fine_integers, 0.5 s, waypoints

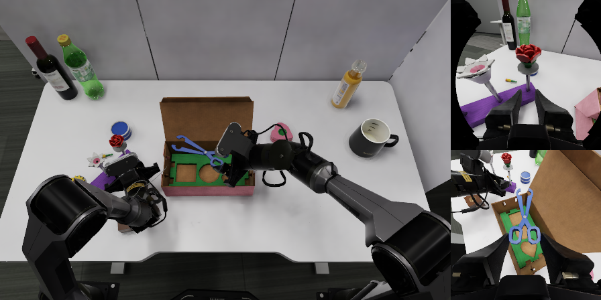R 325 -5 157, 31 60 -74, 91 -41 5, 58. L 349 263 62, 79 41 -45, 46 -89 -1, 27. Camera -7 -13 853, 45 1 -89, 2 -100 0
32497,-465,15701,-22044,-14552,-8960,5803,34910,26323,6194,-24130,-5828,-14784,2666

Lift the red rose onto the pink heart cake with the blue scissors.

34571,6264,14348,-19700,-16003,-8183,5672,34904,26324,6164,-24132,-5803,-14765,2612
